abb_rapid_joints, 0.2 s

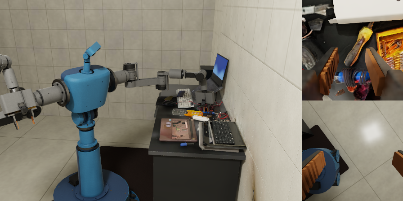R joints -102 0 112 -71 131 29, 263 -492 321, 38 -1 -93, -2 -100 0, 68. L joints -15 35 -37 -85 84 101, 497 745 72, 12 11 -99, -99 -10 -13, 27. Base. Head 36 52. Camera 1410 -945 834, -62 71 -34, 75 66 0
T_ROB_R: MoveAbsJ [-102.3,0.5,111.5,-71.4,130.8,28.5], vmax, fine, tool0;
T_ROB_R: g_MoveTo 68.0;
T_ROB_L: MoveAbsJ [-14.6,35.1,-37.2,-84.9,84.4,101.3], vmax, fine, tool0;
T_ROB_L: g_MoveTo 27.0;
Set_base [0.0,0.0,0.0];
Set_head [35.6,51.5];

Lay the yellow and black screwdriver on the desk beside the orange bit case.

T_ROB_L: MoveAbsJ [-14.4,35.1,-36.9,-84.7,84.1,105.7], vmax, fine, tool0;
Set_base [-0.1,0.0,0.0];
Set_head [35.4,51.5];
